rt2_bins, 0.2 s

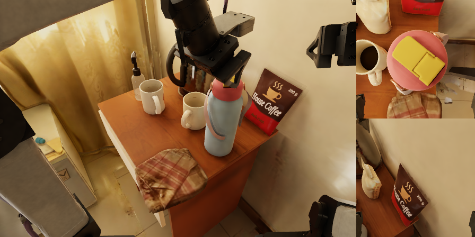R 271 -275 316, 85 0 -53, 0 -100 1, 90. L 268 -47 275, 28 -40 -87, -80 -60 1, 89. Camera -110 31 510, 72 1 -69, -1 -100 -3

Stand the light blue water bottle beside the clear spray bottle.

0 128 128 128 128 128 128 0 131 123 118 128 128 128 1
